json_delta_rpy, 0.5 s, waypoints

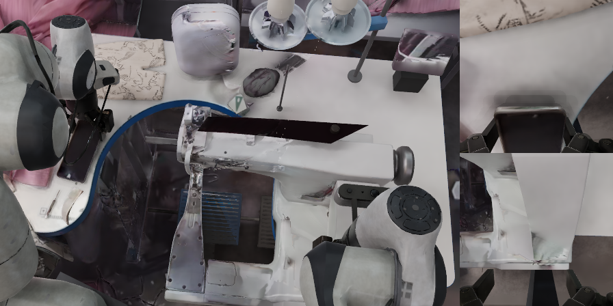R 336 -168 235, 0 0 -100, 34 -94 0, 87. L 410 523 9, -33 -6 -94, 17 -99 0, 77. Camera 91 -32 1200, 33 15 -93, 42 -91 0

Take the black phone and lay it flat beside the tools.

{"right": {"rotation": {"roll": 0.0, "pitch": 0.0, "yaw": -0.1}}, "left": {"grip": 1.00}}
